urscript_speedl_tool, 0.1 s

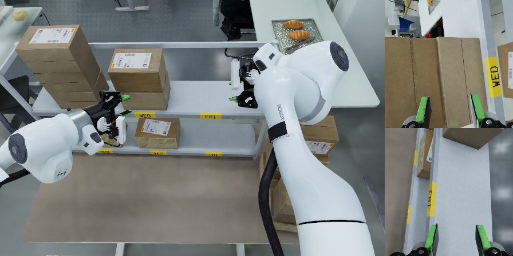R 98 612 558, -56 72 41, 1 -49 87, 44. L -253 629 531, 48 47 74, -8 86 -50, 46. Camera 1118, -5 82 56, 100 6 0

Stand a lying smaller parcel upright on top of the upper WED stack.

speedl(in_tool([-0.192, -0.124, -0.191, -0.19, -0.16, -0.10]), a=5) # right
rq_move(164) # right
speedl(in_tool([0.253, 0.049, 0.130, 0.08, 0.46, 0.07]), a=5) # left
rq_move(113) # left
